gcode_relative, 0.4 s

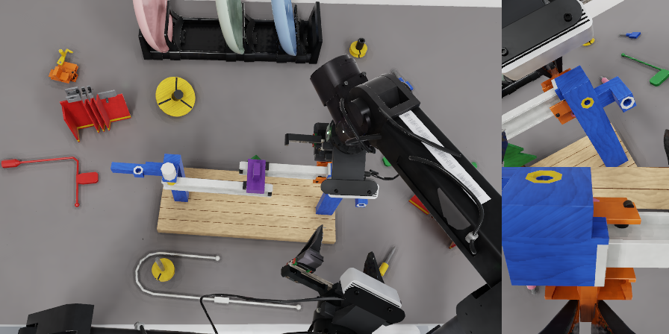R 346 -157 170, 27 -2 -96, 5 100 0, 8. L 165 -154 218, 93 -24 -28, -34 -86 -37, 85. Camera -5 9 853, 42 -4 -91, 0 -100 4

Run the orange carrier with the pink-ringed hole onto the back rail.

T1 G91 G1 X-0.3 Y0.2 Z0.1 A0.0 B0.1 C-0.1 S22.9
T2 G91 G1 X0.0 Y0.0 Z0.0 A0.0 B0.0 C0.0 S85.8
